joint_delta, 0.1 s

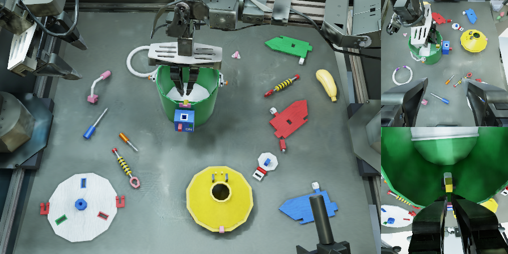R joints -13 32 -26 13 86 81, 55 32 139, -23 1 -97, -7 -100 0, 4. L joints 5 -45 32 -4 64 5, 14 218 307, 0 -63 -77, -100 -1 0, 57. Camera -374 3 836, 44 2 -90, 3 -100 -1

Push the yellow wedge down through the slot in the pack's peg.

R542484519427482540501 L500500500500500500501
